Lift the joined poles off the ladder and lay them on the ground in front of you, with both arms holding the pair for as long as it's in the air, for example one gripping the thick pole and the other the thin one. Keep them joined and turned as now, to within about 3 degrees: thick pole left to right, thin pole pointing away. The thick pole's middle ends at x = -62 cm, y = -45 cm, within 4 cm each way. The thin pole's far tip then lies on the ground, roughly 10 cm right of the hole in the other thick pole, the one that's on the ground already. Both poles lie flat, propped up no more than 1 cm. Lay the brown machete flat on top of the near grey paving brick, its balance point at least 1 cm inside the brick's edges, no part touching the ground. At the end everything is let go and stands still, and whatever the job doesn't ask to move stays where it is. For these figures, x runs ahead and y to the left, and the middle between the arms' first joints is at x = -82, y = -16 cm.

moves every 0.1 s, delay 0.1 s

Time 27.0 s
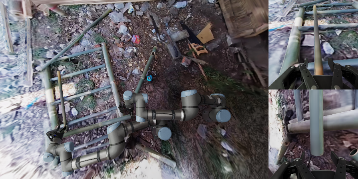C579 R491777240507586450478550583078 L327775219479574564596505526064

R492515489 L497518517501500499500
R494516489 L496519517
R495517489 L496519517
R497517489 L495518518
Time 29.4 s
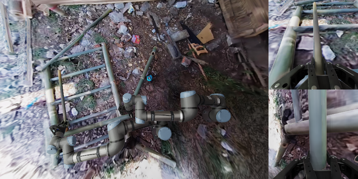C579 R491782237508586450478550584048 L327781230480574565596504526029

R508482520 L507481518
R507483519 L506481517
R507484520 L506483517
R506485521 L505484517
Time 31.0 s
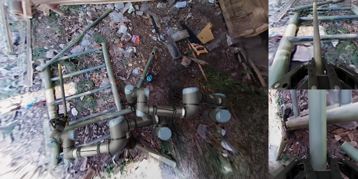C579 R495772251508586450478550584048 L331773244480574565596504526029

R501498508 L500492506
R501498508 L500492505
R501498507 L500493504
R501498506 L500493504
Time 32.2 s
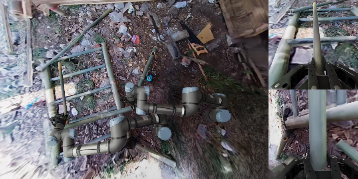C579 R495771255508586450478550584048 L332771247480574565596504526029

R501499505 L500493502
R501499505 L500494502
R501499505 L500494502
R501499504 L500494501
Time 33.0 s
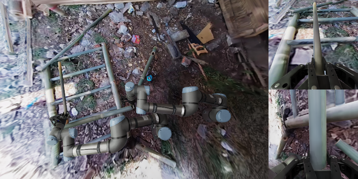C579 R495771256508586450478550584048 L332770248480574565596504526029

L499497499
L499498499
hold
R500499502
R500498501
R500498501
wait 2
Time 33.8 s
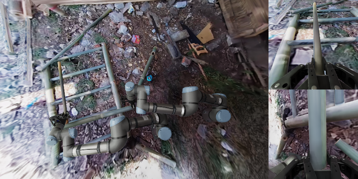C579 R496771257508586450478550584048 L332769248479574565596504526029

hold
hold
hold
L500502500
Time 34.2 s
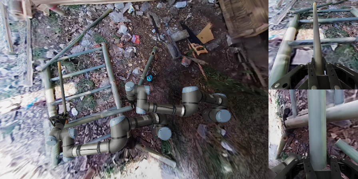C579 R496770257508586450478550584048 L332769248479573565596504526029

L501502501
hold
hold
hold
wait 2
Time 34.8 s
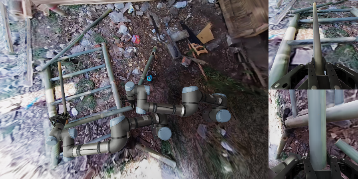C579 R496770257508586450478550584048 L332770248479573565596504526029

hold
hold
R504499504 L504497505
R509499508 L508496509
R513498512 L512496512
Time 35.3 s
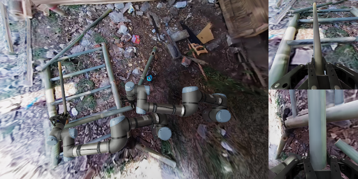C579 R496771257508586450478550584048 L333770248479573565596504526029

R516494515 L515496514
R517493517 L516496515
R516494516 L515497514
R516494516 L515498514
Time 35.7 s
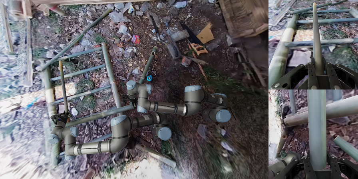C579 R499771260508586450478550584048 L336769252479573565596504526029

R517494515 L516498514
R518494515 L517498514
R519494516 L518498514
R520494516 L519498514
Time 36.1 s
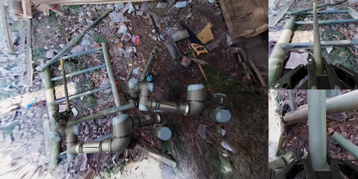C579 R503770264508586450478550584048 L340768255479573565596504526029

R520494516 L519498514
R520494516 L519498515
R518494515 L518498513
R519495515 L518498513
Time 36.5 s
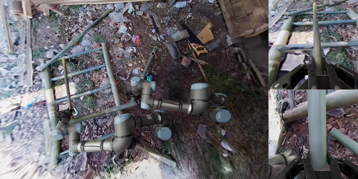C579 R507770267508586450478550584048 L344768259479573565596504526029

R519495514 L519498513
R520495514 L519498513
R521495514 L520498513
R522495514 L520498513
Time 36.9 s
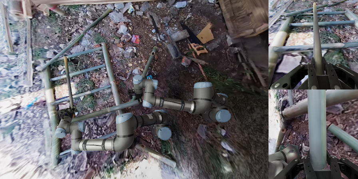C579 R512769271508586450478550584048 L349767262479573565596504526029

R522495514 L521499512
R522495514 L521499512
R520495513 L519499511
R520495513 L519499511
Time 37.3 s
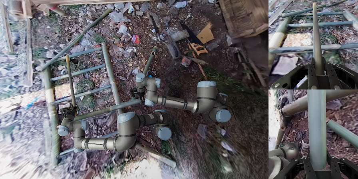C579 R517769274508586450478550584048 L354767265479573565596504526029

R521496513 L520499511
R522496513 L521499511
R522496513 L521499511
R523496512 L521499511
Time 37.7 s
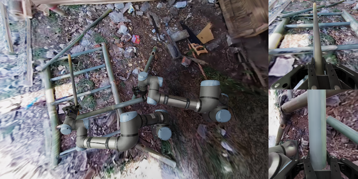C579 R522768277508586450478550584048 L359766268479573565596504526029

R523496512 L521499511
R523496512 L522499511
R521496512 L520500510
R521496511 L520500510
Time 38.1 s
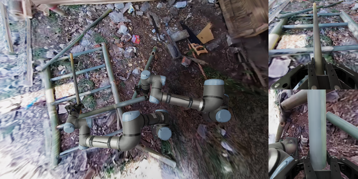C579 R527768279508586450478550584048 L364766271479573565596504526029

R522496511 L521500510
R522496511 L521500510
R523496511 L522500510
R523496511 L522500509
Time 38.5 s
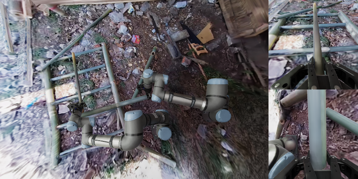C579 R532768282508586450478550584048 L369766273479573565596504526029

R523496511 L522500509
R523496511 L522500509
R522497510 L521500509
R522497510 L521500509
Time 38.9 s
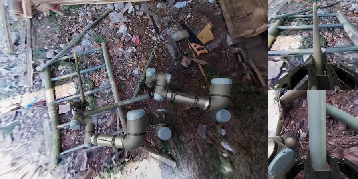C579 R537767284508586450478550584048 L374766276479573565596504526029

R522497510 L521500509
R523497510 L522500509
R523497510 L522500508
R524497510 L523500508
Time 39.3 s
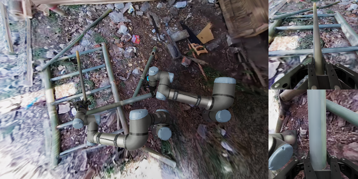C579 R543767287508586450478550584048 L379765278479573565596504526029

R524497510 L523500508
R524497510 L523500509
R522497509 L521500508
R522497509 L521500508
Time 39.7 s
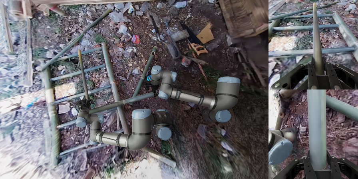C579 R548767289508586450478550584048 L385765280479573565596504526029

R522497508 L521500508
R523497509 L522501508
R524497509 L522501508
R524498509 L523501508
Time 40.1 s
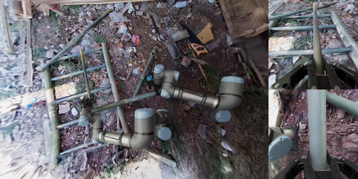C579 R553767291508586450478550584048 L390765282479573565596504526029

R524498509 L523501507
R524498509 L523501507
R523497508 L521500507
R523497508 L521500507
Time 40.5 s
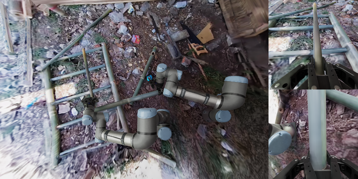C579 R559767293508586450478550584048 L396765284479573565596504526029

R523497508 L521501507
R524498508 L522501507
R524498508 L523501507
R524498508 L523501507
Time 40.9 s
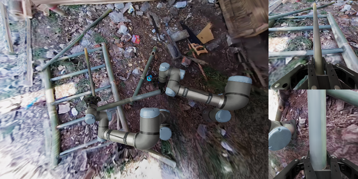C579 R564767295508586450478550584048 L401765286479573565596504526029

R524498508 L523501507
R524498508 L523501507
R523498508 L521501507
R523498508 L521500507
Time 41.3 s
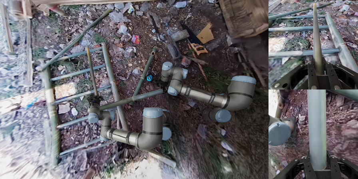C579 R570767297508586450478550584048 L407765288479573565596504526029

R523498508 L522500507
R524498508 L522500507
R524498508 L523501507
R525498508 L523501507
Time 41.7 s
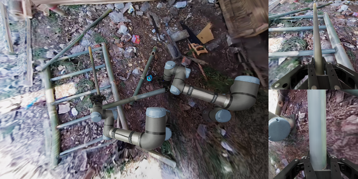C579 R575767299508586450478550584048 L412765290479573565596504526029

R525498507 L523501507
R525498507 L523501507
R523498507 L522501506
R523498507 L522501506
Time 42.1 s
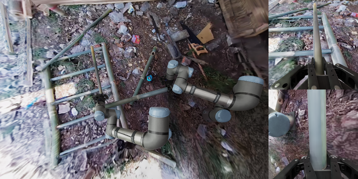C579 R581767300508586450478550584048 L418765292479573565596504526029

R523498507 L522501506
R524498507 L522501506
R524498507 L523501507
R524498507 L523501507
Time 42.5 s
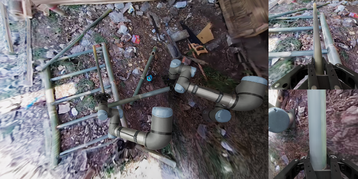C579 R586767302508586450478550584048 L423765293479573565596504526029

R525498507 L523501507
R525498507 L523501507
R523498507 L522501506
R523498507 L522501506
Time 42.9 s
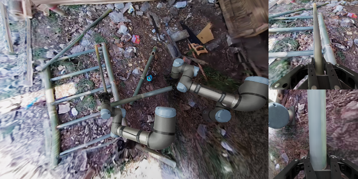C579 R592767304508586450478550584048 L429765295479573565596504526029

R523498507 L522501506
R524498507 L522501506
R524498507 L523501507
R525498507 L523501507
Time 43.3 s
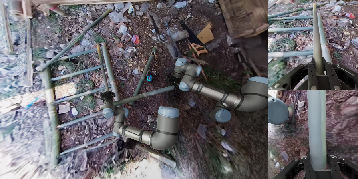C579 R597767305508586450478550584048 L434765297479573565596504526029

R525499507 L523501507
R525499507 L523501507
R523499507 L522501506
R523498507 L522501506
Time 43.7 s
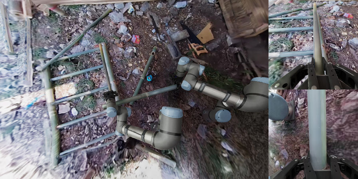C579 R603767307508586450478550584048 L440765298479573565596504526029

R524498506 L522501506
R524498506 L523501506
R525498506 L523501506
R525499507 L523501506
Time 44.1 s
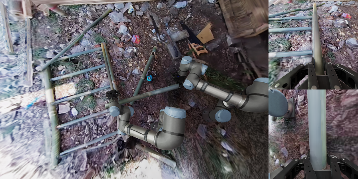C579 R608767309508586450478550584048 L445765300479573565596504526029

R525499507 L523501506
R525499507 L523501507
R523499506 L522501506
R523498506 L522501506
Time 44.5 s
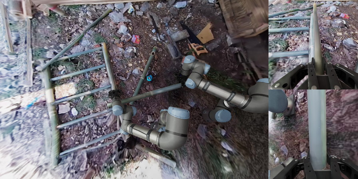C579 R614767310508586450478550584048 L451765302479573565596504526029

R524498506 L522501506
R524498506 L522501506
R525499506 L523501506
R525499507 L523501506
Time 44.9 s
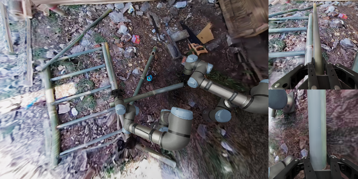C579 R620766312508586450478550584048 L457765303479573565596504526029

R525499507 L523501506
R525499507 L523501506
R523499506 L522501506
R523499506 L522501506
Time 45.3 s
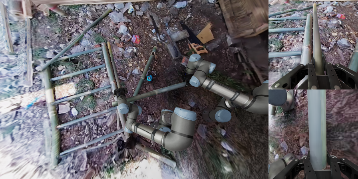C579 R625767314508586450478550584048 L462765305479573565596504526029

R524498506 L522501506
R524498506 L522501506
R525498506 L523502506
R525499506 L523502506
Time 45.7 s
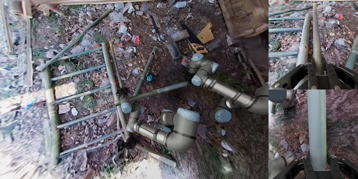C579 R631767315508586450478550584048 L468765306479573565596504526029

R525499506 L523501506
R525499506 L523501506
R524499506 L522501506
R524499506 L522501506
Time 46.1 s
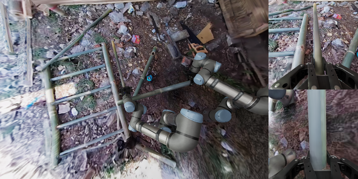C579 R636767317507586450478550584048 L473765308479573565596504526029

R524499506 L522501506
R524499506 L522501506
R525499506 L523501506
R525499506 L523501506
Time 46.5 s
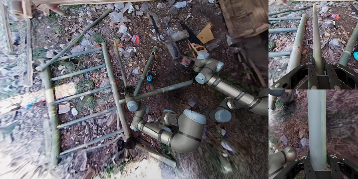C579 R642767318507586450478550584048 L479765309479573565596504526029

R525498506 L523502506
R525498506 L523502506
R523498505 L522502506
R524498505 L522501506
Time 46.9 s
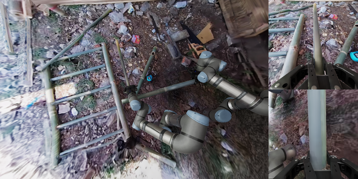C579 R648767320507586450478550584048 L485765311479573565596504526029

R524499505 L522501506
R524499505 L522501506
R524499506 L523501506
R525499506 L523502506
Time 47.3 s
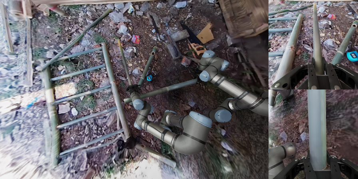C579 R653766321507586450478550584048 L490765312479573565596504526029

R525498506 L523502506
R525498506 L523502506
R524498505 L522502506
R524498505 L522501506
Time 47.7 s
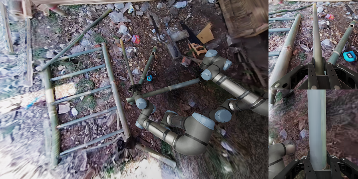C579 R659766323507586450478550584048 L496765314479573565596504526029

R524498505 L522501506
R524499505 L522501506
R524499505 L523502506
R525499505 L523502506
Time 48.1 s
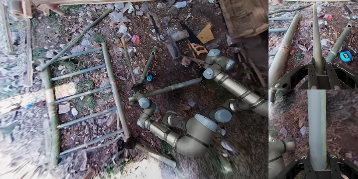C579 R664766324507586450478550584048 L501766315479573565596504526029

R525498505 L523502506
R525498505 L523502506
R523498505 L522502505
R524498505 L522501505500500499490
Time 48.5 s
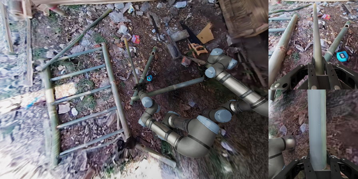C579 R670766326507586450478550584048 L507766317479573565596504526029

R524498505 L522501505
R524498505 L522501505
R525498505501500499490 L523502505
R525498505 L523502505
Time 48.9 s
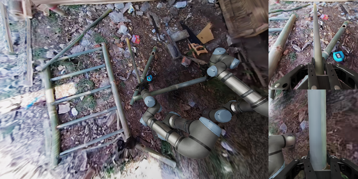C579 R676766327507586450478550584048 L513766318480573565597504526029

R525498505 L523502505
R525498505 L523502505
R524499504 L522502505
R524498504 L522502505
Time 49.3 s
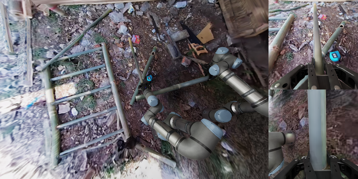C579 R681766328508587451478550584048 L518766319480573565597503526029

R524498504 L522501504
R525498503 L523501504
R525498503 L523501504
R525498503 L523501504
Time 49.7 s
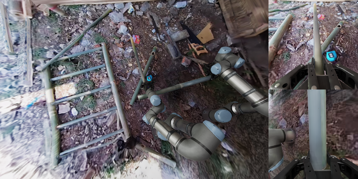C579 R687766329508587451478550584048 L524767320480573565597503526029

R525498503 L523502504
R525498504 L523502504500500499490
R524498503 L522502503
R524498503 L522502503
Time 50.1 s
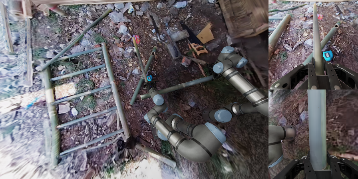C579 R693766330508587451478550584048 L530767321480573565597503526029

R524498502 L522502502
R525498502 L523502502
R525498502 L523502501
R525498501500500499490 L523502501
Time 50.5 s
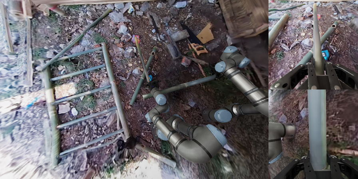C579 R699766331508587451478550584048 L536767322481574565597502526029

R525498501 L523501501
R526498501 L524501501
R524498501 L522501501
R524498500 L522501501
